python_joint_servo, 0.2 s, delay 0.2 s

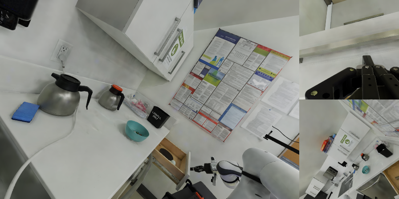R joints 44 -81 -126 -122 -62 158 -55, 314 -457 -73, 63 10 -77, -15 99 1, 1. Camera 73 659 381, 70 -70 -15, -54 -65 53
arm.servo_j([0.771, -1.405, -2.194, -2.126, -1.082, 2.750, -0.967])
arm.gripper.move(0.001)

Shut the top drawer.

arm.servo_j([0.767, -1.404, -2.189, -2.129, -1.076, 2.771, -0.969])
arm.gripper.move(0.000)
